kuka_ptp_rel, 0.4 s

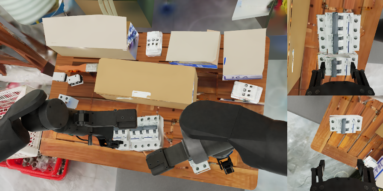R joints 70 55 -109 -130 -9 54 59, 213 -169 151, 1 0 -100, 91 42 1, 71. L joints -18 44 59 -113 13 56 -54, 252 98 79, 2 -26 -97, -100 -8 0, 52. Camera 157 -198 866, 23 28 -93, 7 -96 -27

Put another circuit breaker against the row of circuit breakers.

R: GRIP(72.3)
L: PTP_REL {A1 -0.44, A2 -1.85, A3 0.82, A4 1.16, A5 0.69, A6 0.61, A7 0.12}
L: GRIP(10.4)
